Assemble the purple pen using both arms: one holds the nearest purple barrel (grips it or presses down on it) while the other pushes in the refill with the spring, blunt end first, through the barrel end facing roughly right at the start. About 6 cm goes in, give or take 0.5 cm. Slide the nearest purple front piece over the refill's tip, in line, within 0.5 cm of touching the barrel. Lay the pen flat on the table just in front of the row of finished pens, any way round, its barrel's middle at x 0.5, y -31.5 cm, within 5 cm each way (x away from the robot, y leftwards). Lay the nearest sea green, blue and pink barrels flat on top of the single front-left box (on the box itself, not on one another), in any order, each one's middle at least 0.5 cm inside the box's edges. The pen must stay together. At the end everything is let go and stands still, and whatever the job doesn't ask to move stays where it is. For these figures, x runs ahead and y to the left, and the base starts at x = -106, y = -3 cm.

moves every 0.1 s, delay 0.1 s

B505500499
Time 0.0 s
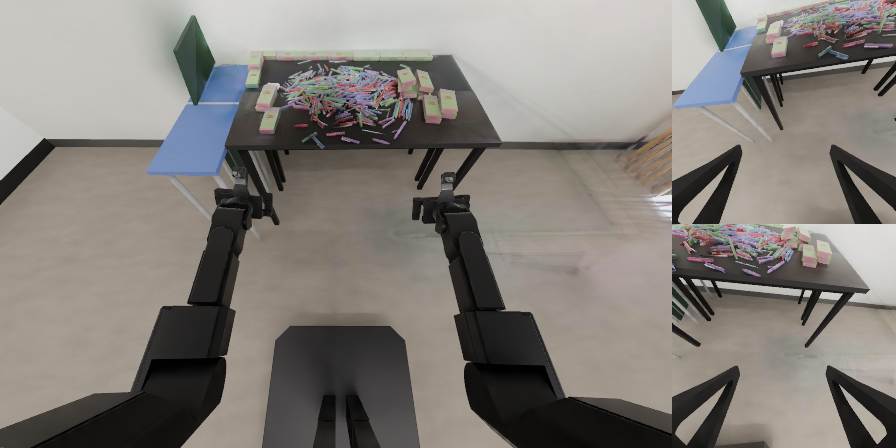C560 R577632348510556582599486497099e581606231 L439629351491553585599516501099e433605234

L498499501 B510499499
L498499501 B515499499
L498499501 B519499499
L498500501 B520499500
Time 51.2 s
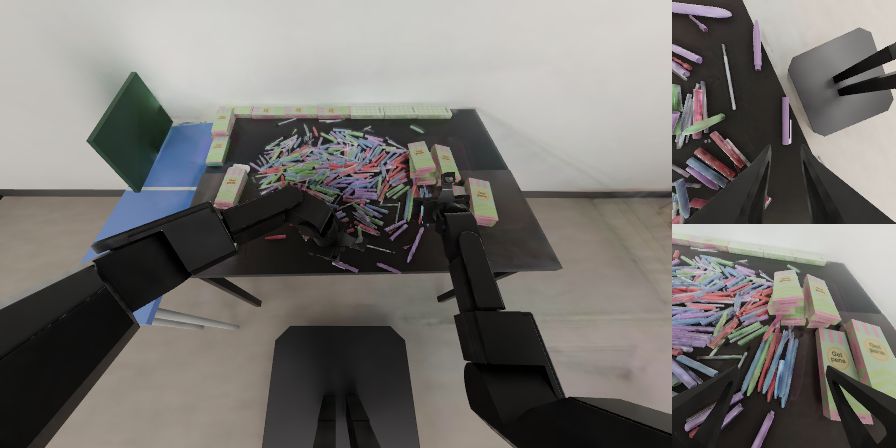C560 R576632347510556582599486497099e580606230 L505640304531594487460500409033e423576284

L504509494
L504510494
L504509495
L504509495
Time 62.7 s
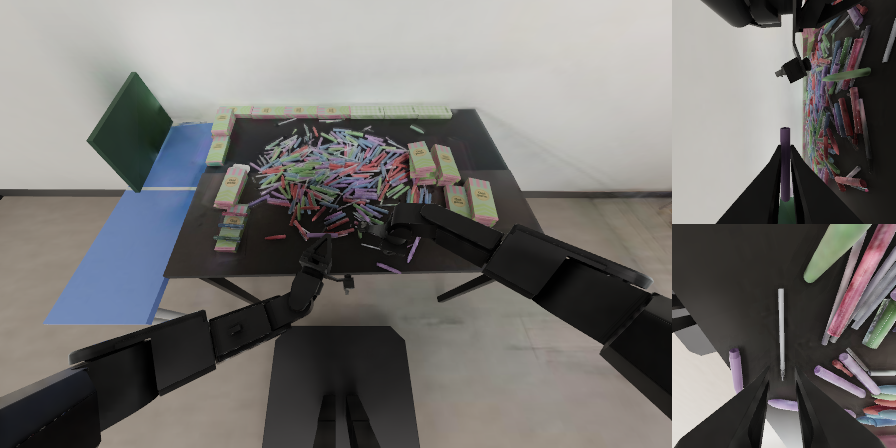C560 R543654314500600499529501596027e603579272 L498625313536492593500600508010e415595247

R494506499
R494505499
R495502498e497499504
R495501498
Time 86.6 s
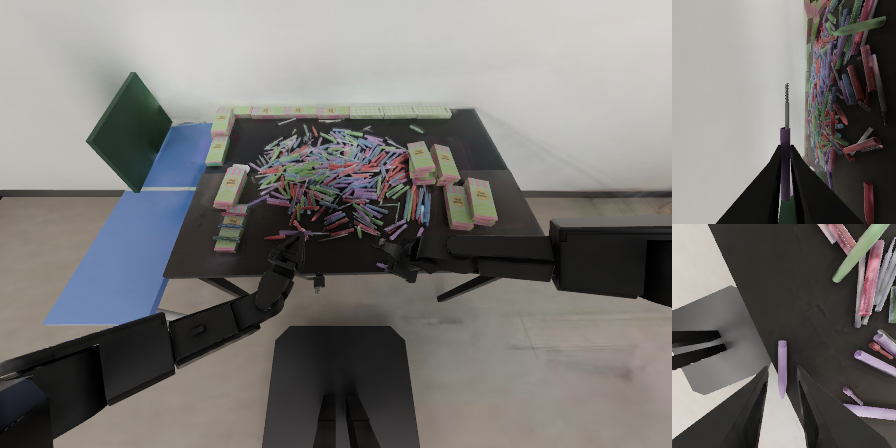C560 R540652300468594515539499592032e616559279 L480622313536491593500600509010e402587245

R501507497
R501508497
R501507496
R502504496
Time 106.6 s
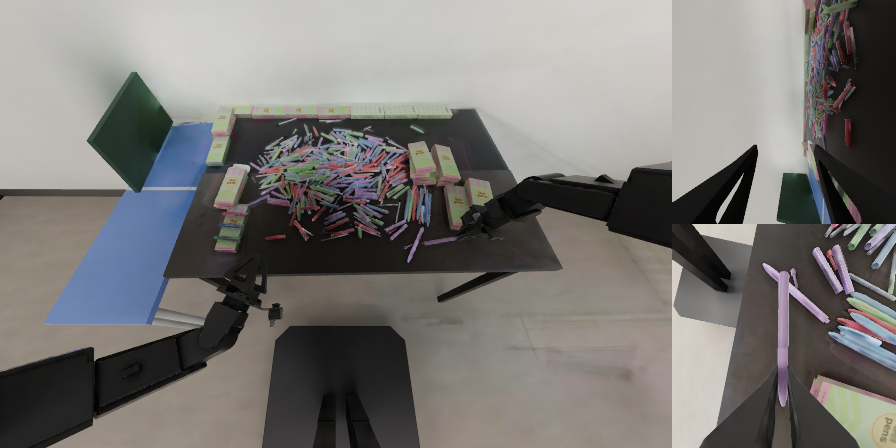C560 R594644319457590493480498598010e625540279 L457621296535492593500600508063e387575233

R509506494
R507505494
R506505494
R507505494
R507505494
R507505494
R507505494
R506505494
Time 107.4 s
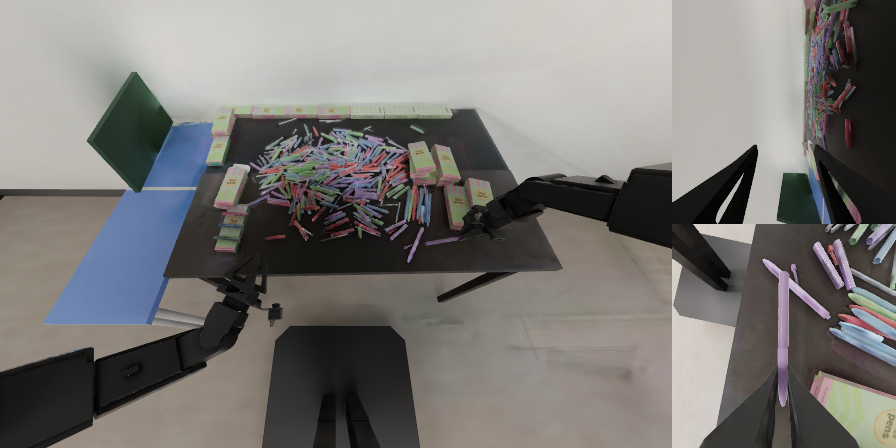C560 R595645319457590493480499598010e625541279 L457621296535492593500600508063e387575233

R506504495
R504502498
R504501499
R503501499
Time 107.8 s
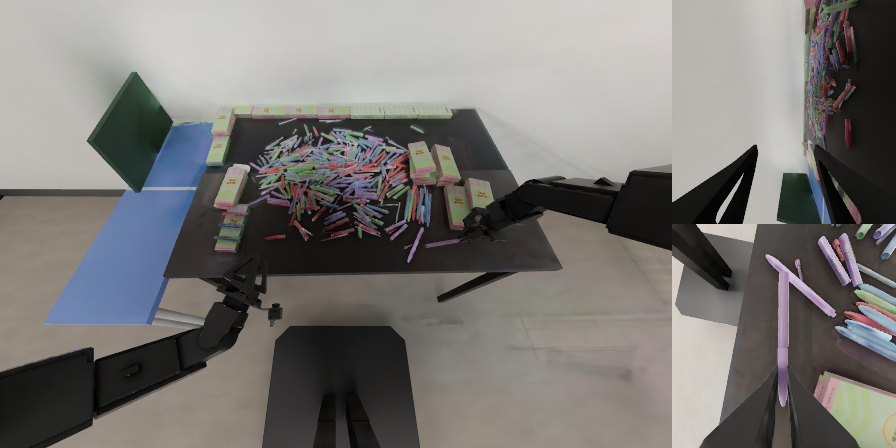C560 R596646318458590492480499598010e625541279 L457621296535492593500600508063e387575233

R503501499
R503501499
R503501499
R503501499
R503501499
R502500499
R502500499
R502500499
hold
R502500499
R502500499
hold
R503507499500500499500
R504513499501500497500
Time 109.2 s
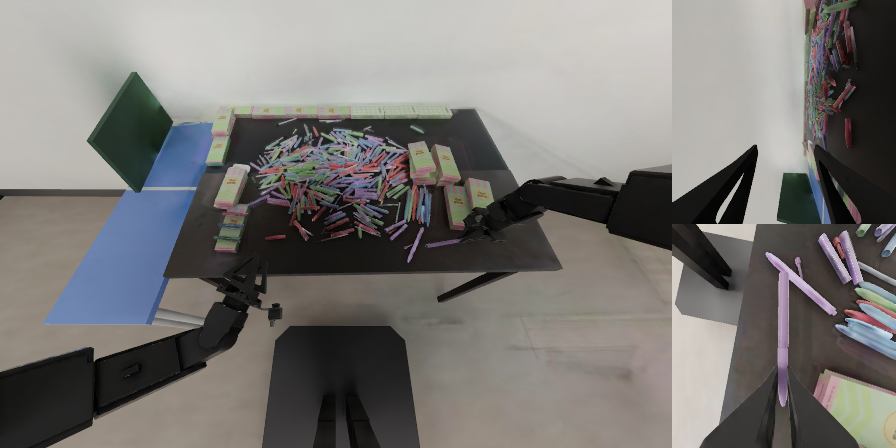C560 R597646318458590492480499598010e625542279 L457621296535492593500600508063e387575233

R502517498500500496500
R496515499
R492509502
R493506502501499499500
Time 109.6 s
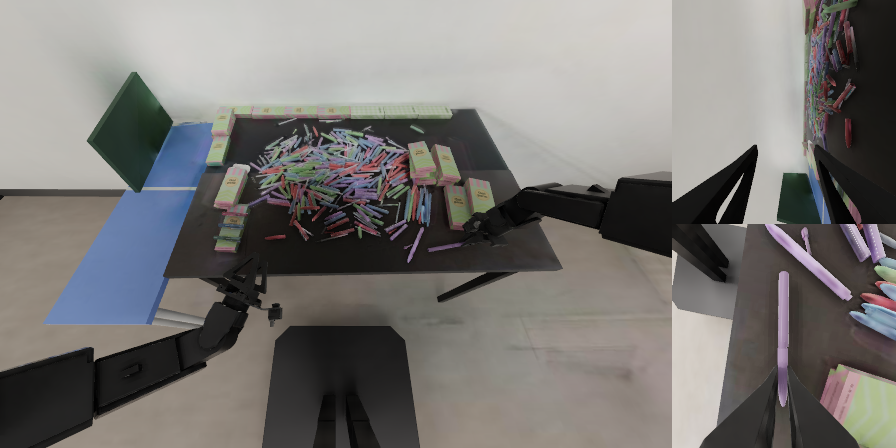C560 R599651317462592493481500598010e624544279 L457621296535492593500600508063e387575233

R495507501501499497500
R492507499500500497500
R488507500500500499500
R485503501
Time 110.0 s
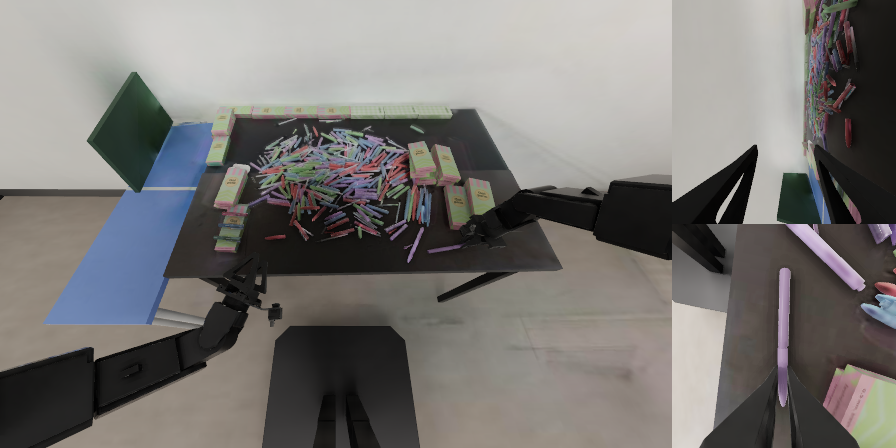C560 R600654317467594493481501598010e623545280 L457621296535492593500600508063e387575233

R485501502
R485499504
R484499503
R484499502
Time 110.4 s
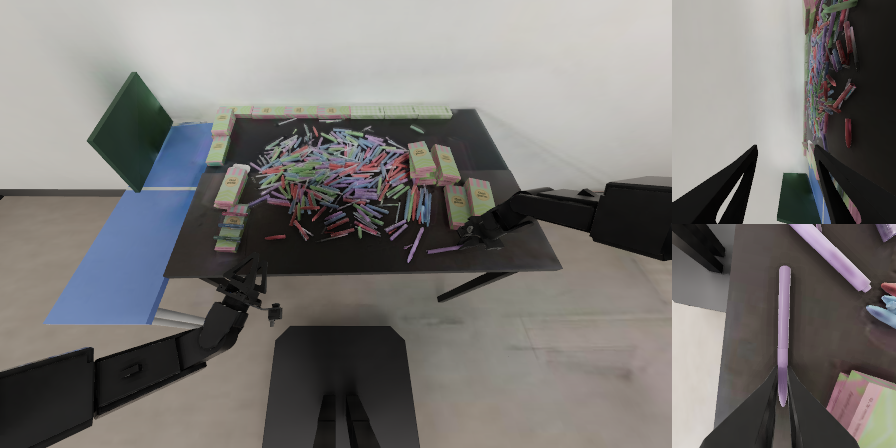C560 R600655317468595493482501598010e622546280 L457621296535492593500600508063e387575233

R485499502
R486499502
R485499502
R486499501
R486499502
R486499501
R486499501
R486499501
R486499501
R486499501
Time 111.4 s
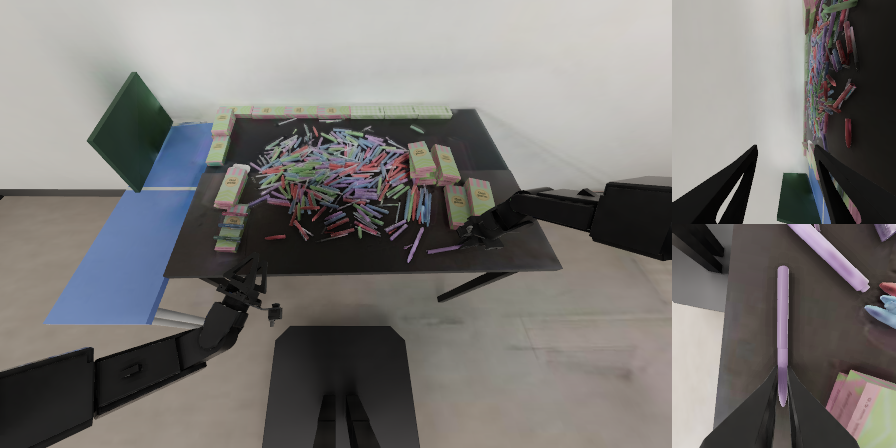C560 R600655317468594494482501598010e622546280 L457621296535492593500600508063e387575233

R487499501
R491499502
R496499501
hold
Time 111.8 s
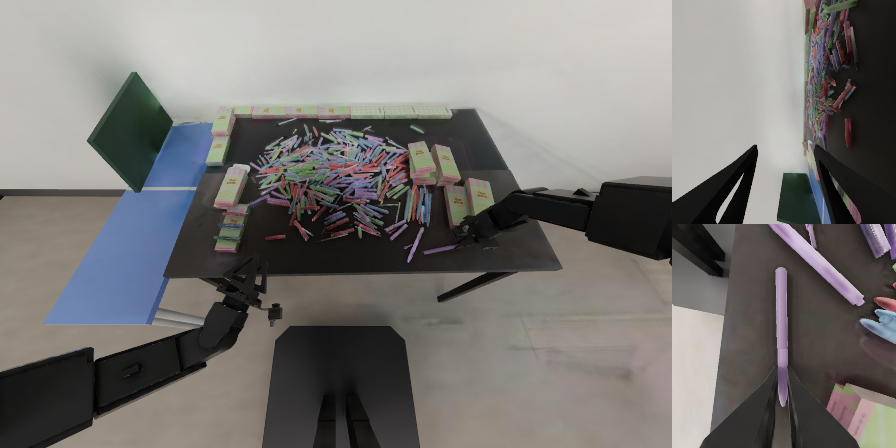C560 R597655317466594493481500598010e622546280 L457621296535492593500600508063e387575233

hold
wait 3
R500499501500500500515
R500499500500500500515
R500499500500500500512
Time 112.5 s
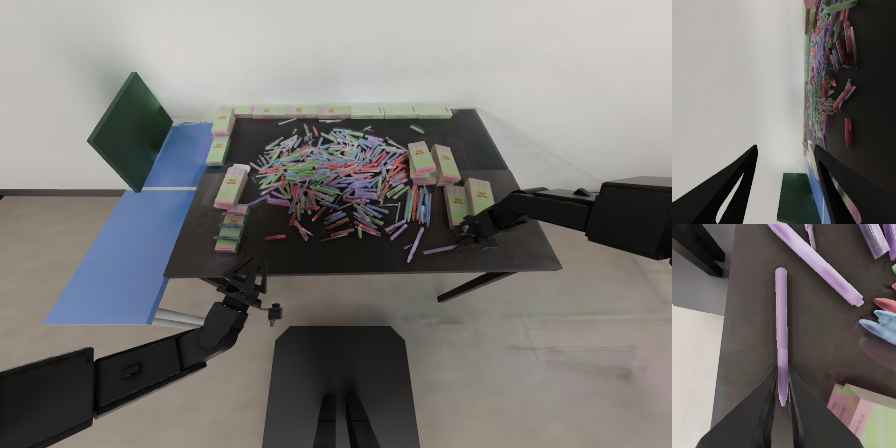C560 R596655317466594493481500598022e622546280 L457621296535492593500600508063e387575233

hold
hold
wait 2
R498497501
R497495501
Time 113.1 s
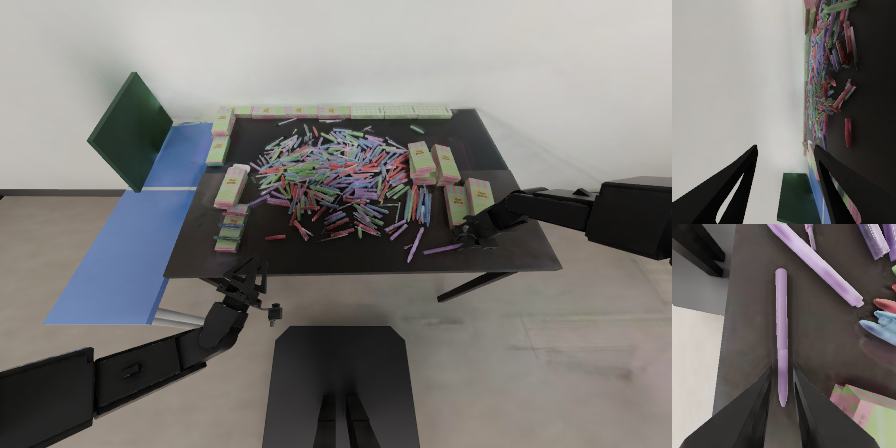C560 R596655317466594493481500598024e622546280 L457621296535492593500600508063e387575233

R495493502
R495492502
R497492502
R499491503
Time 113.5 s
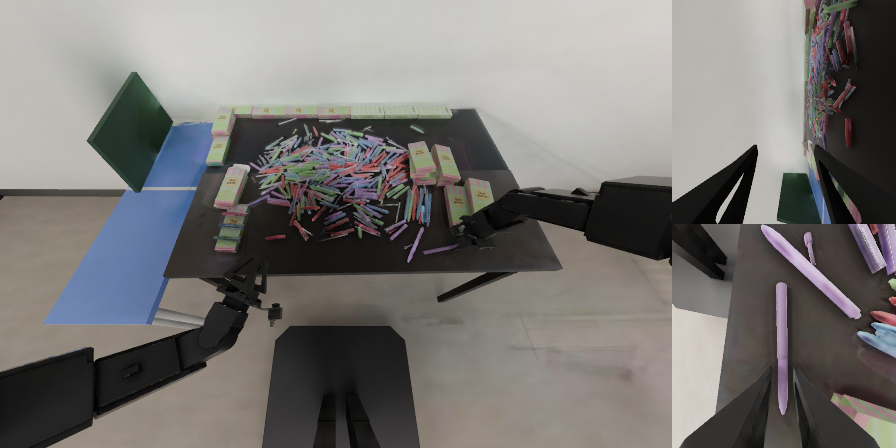C560 R592654316466594492480501598024e623545280 L457621296535492593500600508063e387575233

R502480503
R502469503
R502457504
R501452503
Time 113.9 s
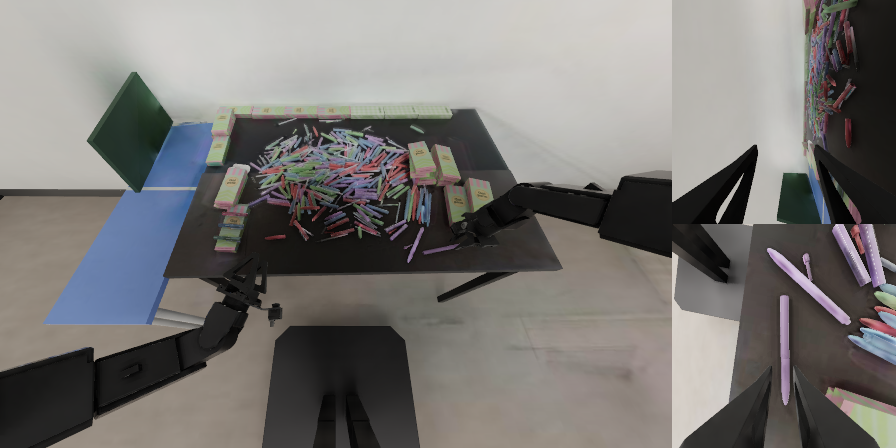C560 R592645316466594492481502598024e626541278 L457621296535492593500600508063e387575233

R500468503
R500486503
R502498501
R502499501
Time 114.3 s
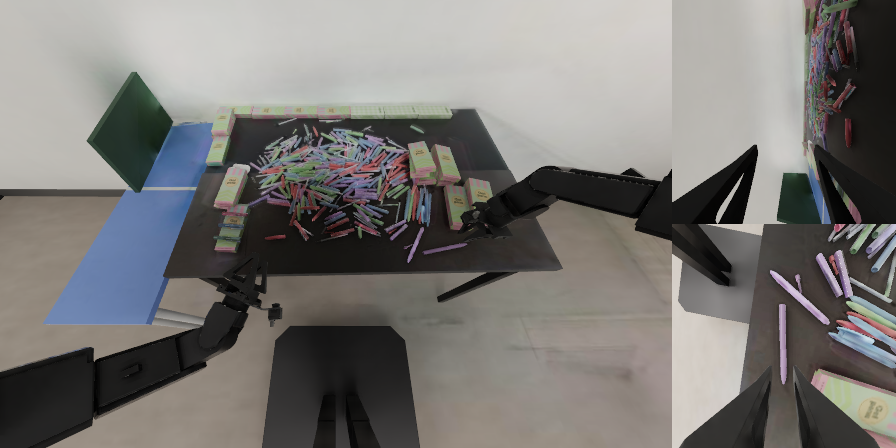C560 R592637316466594493481500598024e630536275 L457621296535492593500600508063e387575233

R502499501
R502499501
R502499501
R502499501
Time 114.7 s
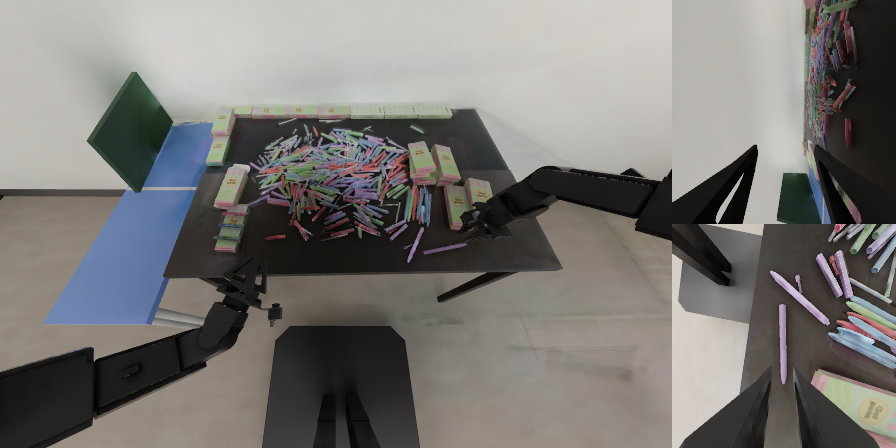C560 R592637316466594493481500598024e630536275 L457621296535492593500600508063e387575233

R502499501
R502499501
R502500500
hold
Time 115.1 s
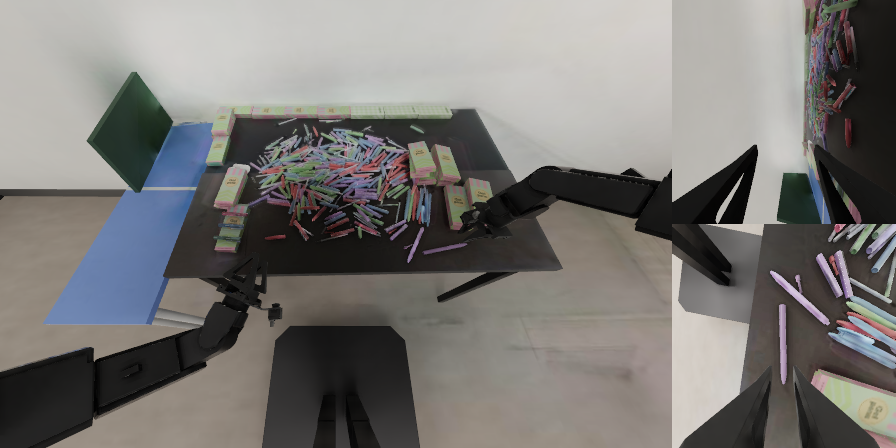C560 R592637316466594493481500598024e630536275 L457621296535492593500600508063e387575233

hold
hold
hold
hold
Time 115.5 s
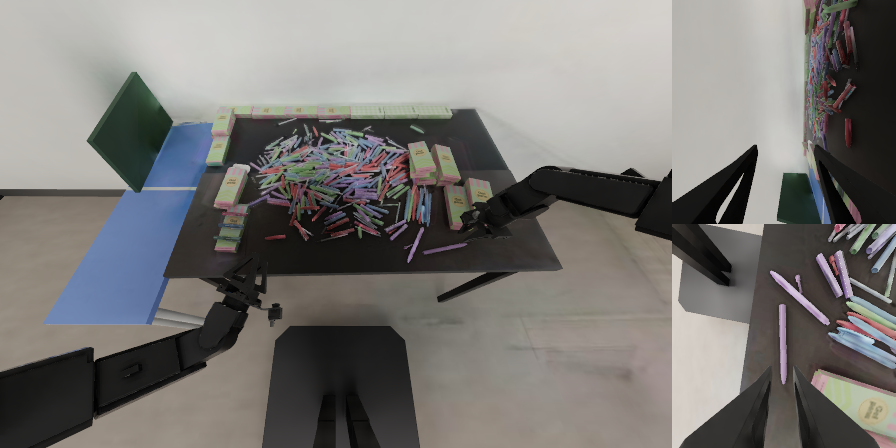C560 R592637316466594493481500598024e630536275 L457621296535492593500600508063e387575233

done
